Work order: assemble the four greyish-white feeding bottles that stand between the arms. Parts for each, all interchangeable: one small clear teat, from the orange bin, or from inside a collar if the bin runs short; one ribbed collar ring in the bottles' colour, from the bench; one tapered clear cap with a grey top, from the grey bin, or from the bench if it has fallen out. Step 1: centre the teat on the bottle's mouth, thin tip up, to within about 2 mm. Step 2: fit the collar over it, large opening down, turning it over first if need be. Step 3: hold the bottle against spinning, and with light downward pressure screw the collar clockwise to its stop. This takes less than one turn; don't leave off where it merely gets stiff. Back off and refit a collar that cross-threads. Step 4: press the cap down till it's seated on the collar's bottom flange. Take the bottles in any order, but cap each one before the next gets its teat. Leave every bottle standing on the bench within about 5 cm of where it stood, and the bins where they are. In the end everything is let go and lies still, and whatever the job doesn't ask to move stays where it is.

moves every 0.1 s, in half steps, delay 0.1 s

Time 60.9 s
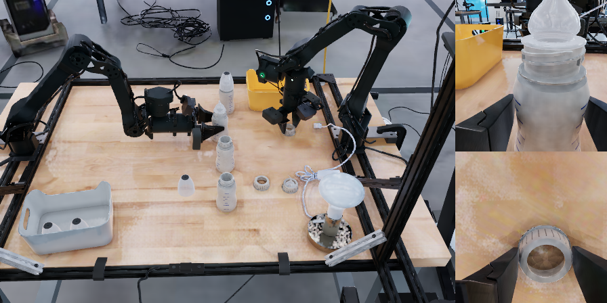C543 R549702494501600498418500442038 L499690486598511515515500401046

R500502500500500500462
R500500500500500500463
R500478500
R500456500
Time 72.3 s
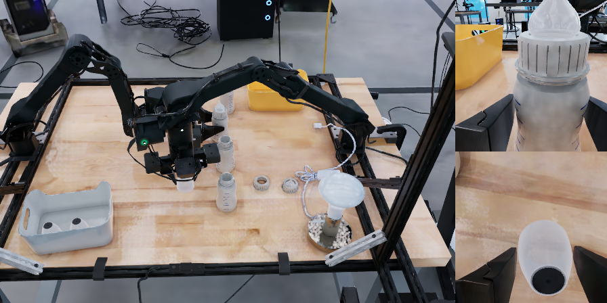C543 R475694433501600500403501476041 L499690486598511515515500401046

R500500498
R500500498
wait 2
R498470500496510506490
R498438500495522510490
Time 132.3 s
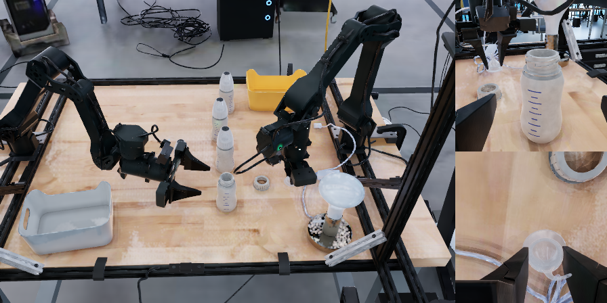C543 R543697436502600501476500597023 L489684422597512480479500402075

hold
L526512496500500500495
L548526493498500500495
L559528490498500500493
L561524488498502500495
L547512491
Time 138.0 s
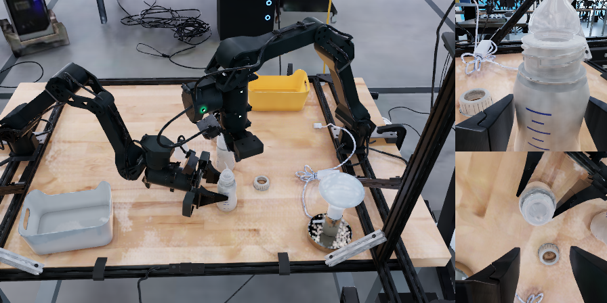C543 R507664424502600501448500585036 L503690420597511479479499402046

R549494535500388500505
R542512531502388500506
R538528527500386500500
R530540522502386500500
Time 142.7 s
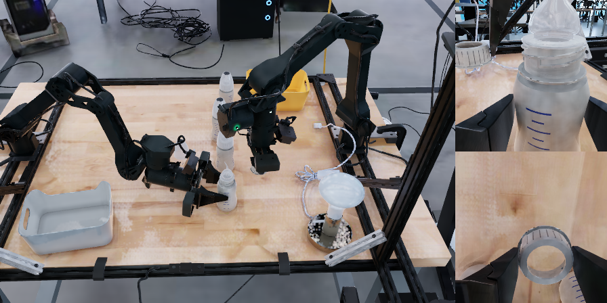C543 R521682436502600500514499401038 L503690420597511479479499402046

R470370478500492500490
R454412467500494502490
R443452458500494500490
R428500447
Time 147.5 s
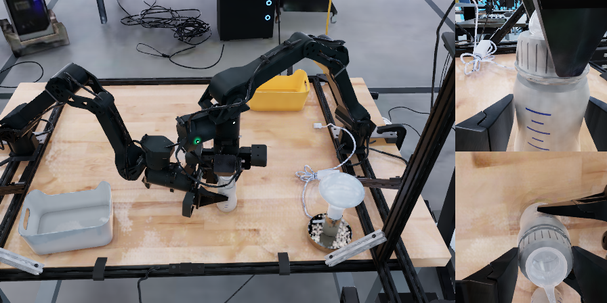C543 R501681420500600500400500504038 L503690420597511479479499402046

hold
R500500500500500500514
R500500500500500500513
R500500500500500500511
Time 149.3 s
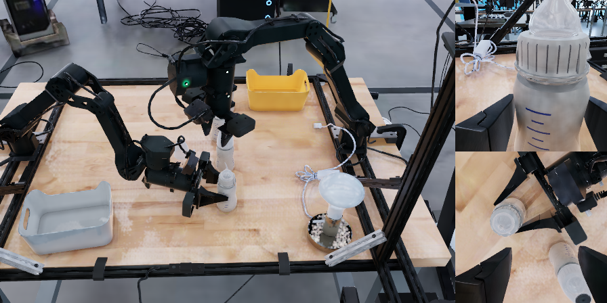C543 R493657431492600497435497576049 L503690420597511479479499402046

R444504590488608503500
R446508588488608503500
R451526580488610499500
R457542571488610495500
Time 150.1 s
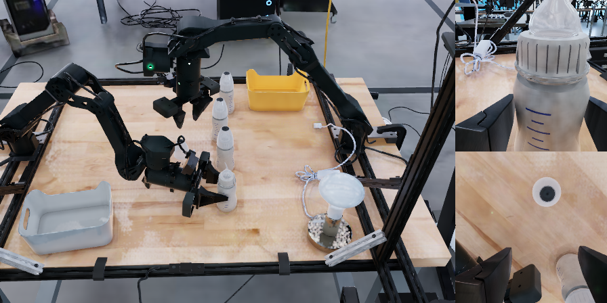C543 R475673461493600499574506568049 L503690420597511479479499402046

R478572536490584503500
R484552527492562503500
R491524513496530502500
R496508504500510500500
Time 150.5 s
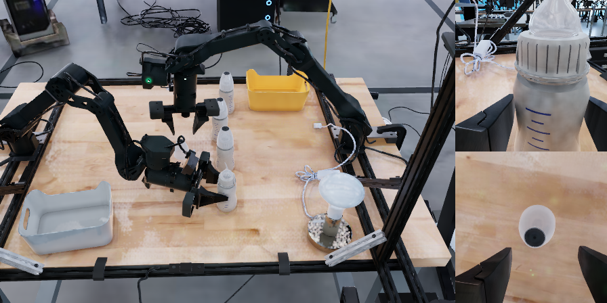C543 R471686468492600499598508520049 L503690420597511479479499402046

hold
hold
hold
hold
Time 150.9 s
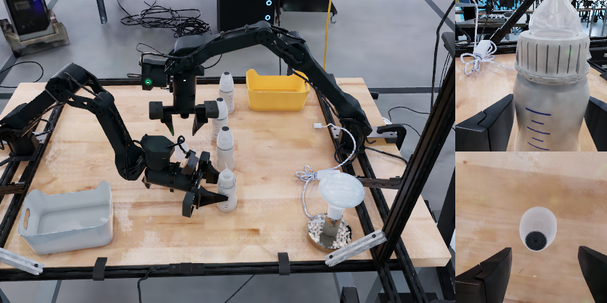C543 R471686468492600499598508518049 L503690420597511479479499402046

hold
R492518499499500490500
R484538499499498480500
R488550501499500484500
R494554502499500492500
R498544500
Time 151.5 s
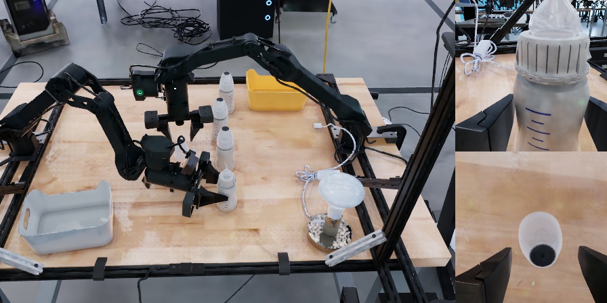C543 R469695468501600499598499519049 L503690420597511479479499402046

R500532500
R500514498
R500504500
hold
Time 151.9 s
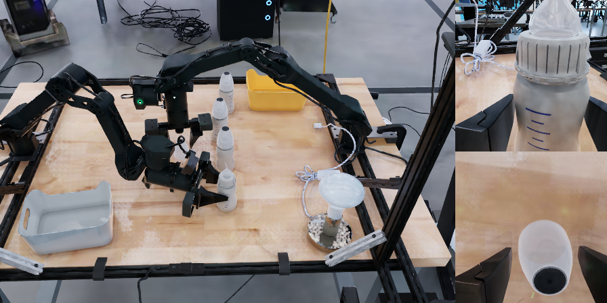C543 R469699468502600499598498519049 L503690420597511479479499402046

hold
hold
R500500500500500500460
R500500500500500500460
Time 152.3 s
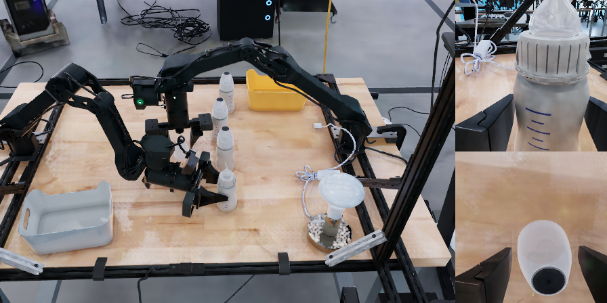C543 R469699468502600499598498519045 L503690420597511479479499402046

R500498500500500500460
R500500500500500500460
R500500500500500500460
R500478500
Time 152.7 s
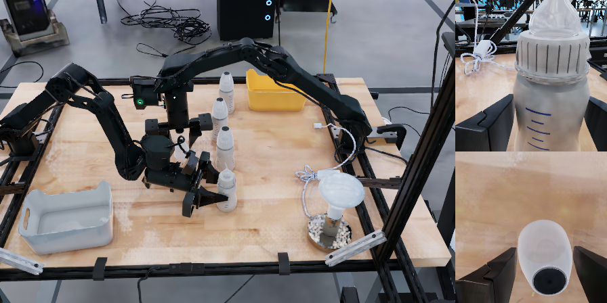C543 R469699468502600499598498519041 L503690420597511479479499402046

R500456500
R498466500
R500488500
hold
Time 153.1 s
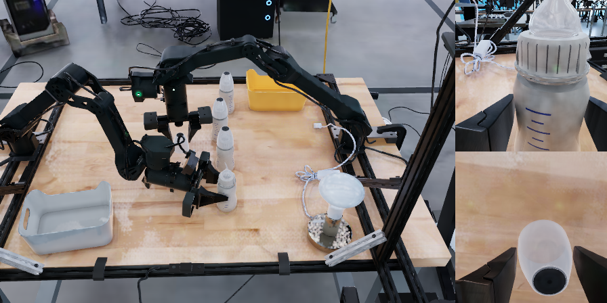C543 R469693468502600499598498519041 L503690420597511479479499402046

hold
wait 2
R515476487500498500490
R530452474500496500490
R551422456500492500490
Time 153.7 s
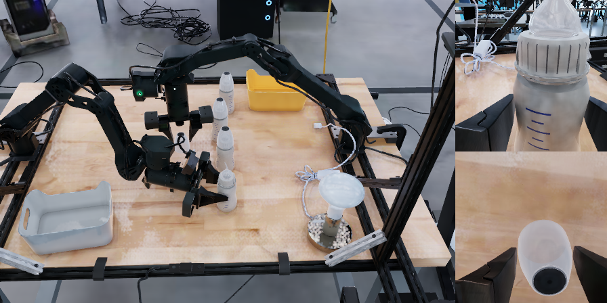C543 R470691466502600499598499520041 L503690420597511479479499402046

R563404450500492500490
R567394447500490502490
R566394445500490502490
R564398441499488510490
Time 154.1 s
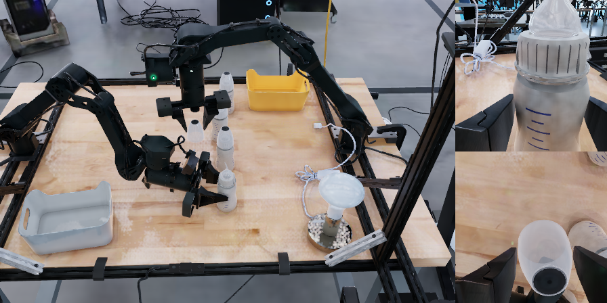C543 R482671456501600499597499526041 L503690420597511479479499402046

R560398438497488518490
R545402425496466526490
R534410413496446528490
R528458410501434516490
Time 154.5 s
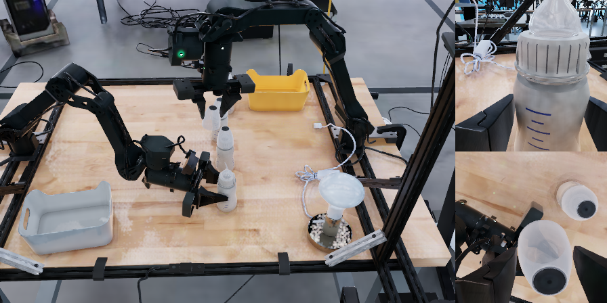C543 R492651442488599496590512541041 L503690420597511479479499402046

R526500412506434504490
R526554418513436487490
R527584424517436479490
R520588446515456479490
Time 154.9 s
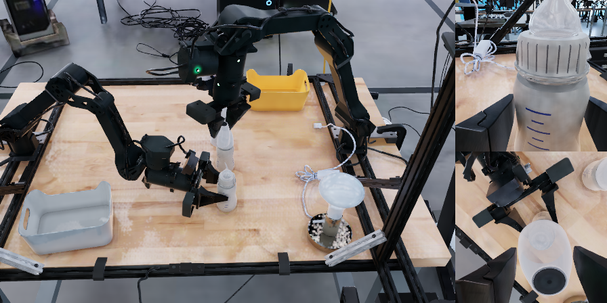C543 R498654425491599495562510578041 L503690420597511479479499402046

R514574471511474481490
R505558490505490492490
R502552496
R500530500
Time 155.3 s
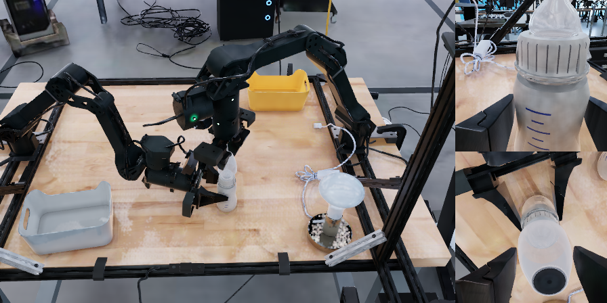C543 R501668420502600500548499588041 L503690420597511479479499402046

R500510500
hold
hold
hold
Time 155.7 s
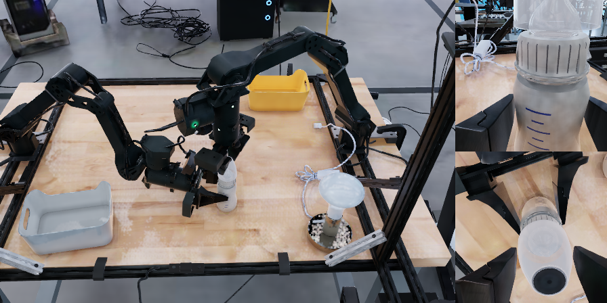C543 R501671420502600500548499588041 L503690420597511479479499402046

hold
R498500502
R496502500
R498510500
R500514500
R500514500
R500512500
R500512500
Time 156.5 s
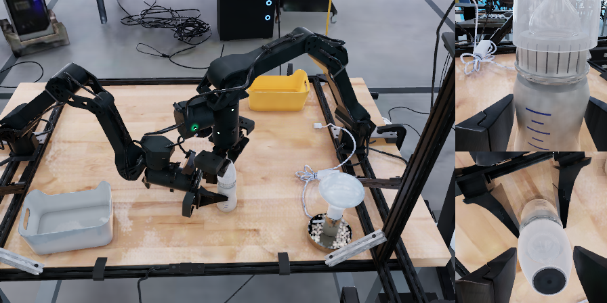C543 R501673420502600500548499588041 L503690420597511479479499402046

R500512500
R500510500
R500512500
R500510500
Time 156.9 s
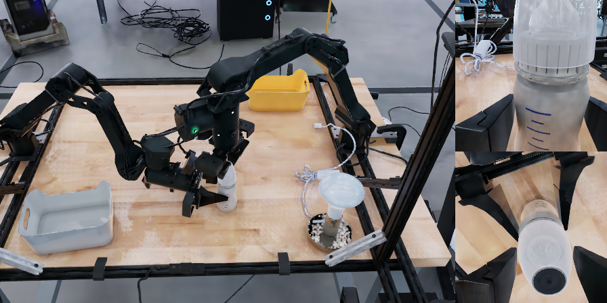C543 R501675420501600500548499588041 L503690420597511479479499402046

R502510502
R502510502
R502510502
R504512502
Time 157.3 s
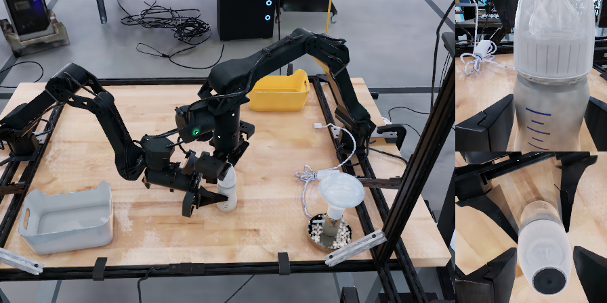C543 R501676420501600500548500588041 L503690420597511479479499402046

R504514502
R504514502
R504516502
R500500500500500500490
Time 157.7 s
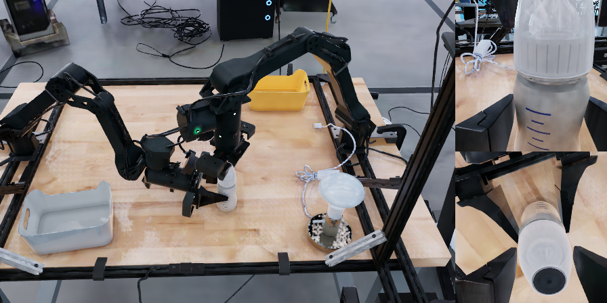C543 R501676420499600499548501588041 L503690420597511479479499402046

hold
R500504500
R500504500
R500504500
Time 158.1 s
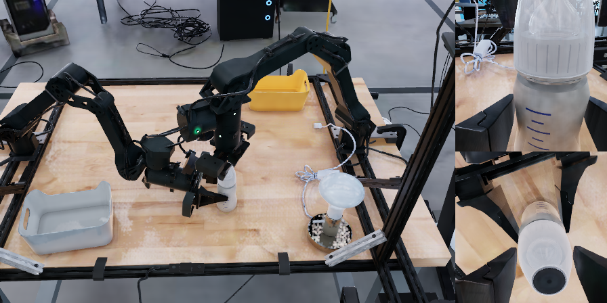C543 R501676420499600499548501588041 L503690420597511479479499402046

R500506500500500500514
R500504500500500500512
R500504500500500498511
hold
hold
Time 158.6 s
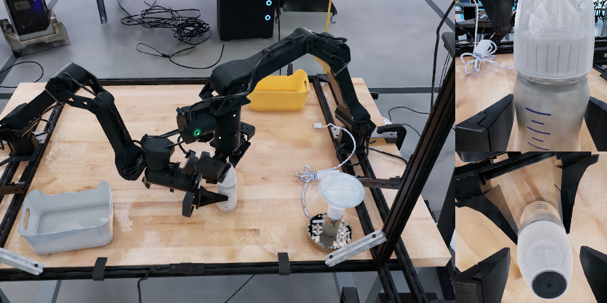C543 R501677420500600499548501588051 L503690420597511479479499402046

hold
hold
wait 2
R500478500 L500500500500500500521
R500456500 L500500500500500500521
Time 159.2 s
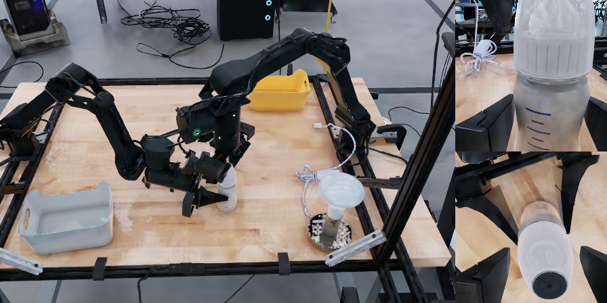C543 R501677420500600499548501587051 L503690420597511479479499402047

R500434500 L500500500500500500518
R500424500
R500434500498500504500 L470488506
R500450500497500508500 L441478512
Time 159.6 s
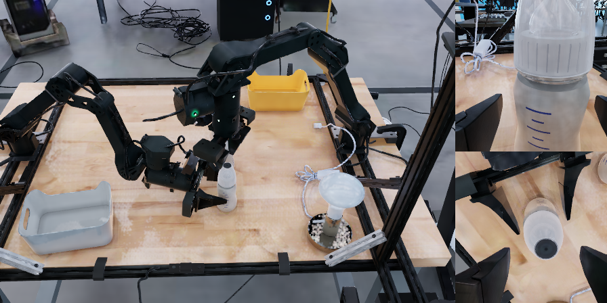C543 R501662420499600499549501587051 L501690421597512479479499402065

R500476498496500506500 L449460512
R500492500 L472446504
L490462503
L496488500
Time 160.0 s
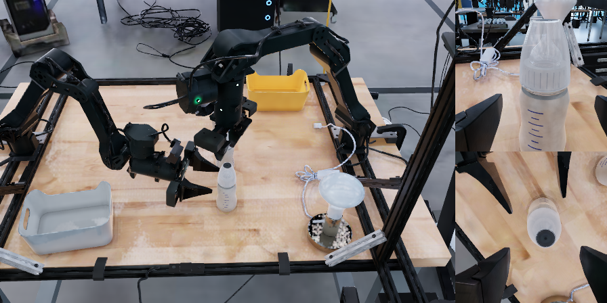C543 R500659420496600497548504587051 L494682422597511479479499402065

hold
hold
hold
hold
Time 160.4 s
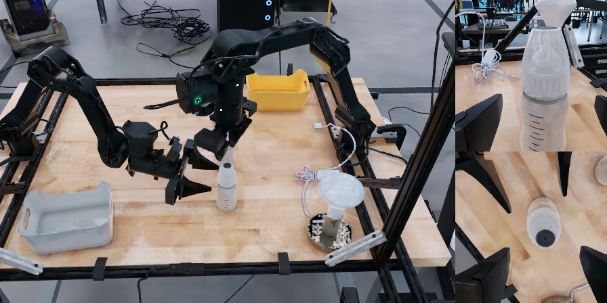C543 R500659420496600497548504587051 L494681422597511479479499402065

hold
hold
hold
hold
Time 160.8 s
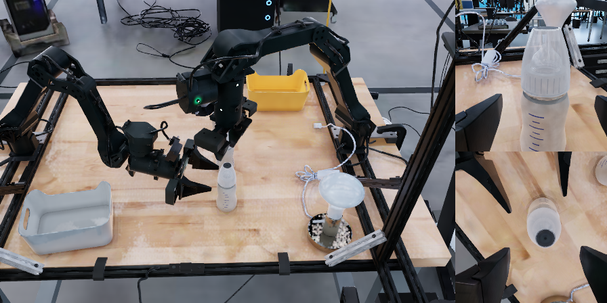C543 R500659420496600497548504587051 L494681422597511479479499402065

hold
hold
hold
hold
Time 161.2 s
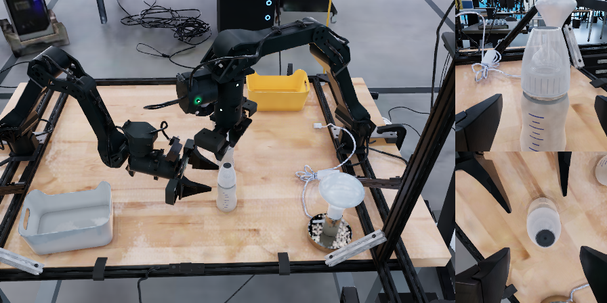C543 R500660420496600497548504587051 L494681422597511479479499402065

done
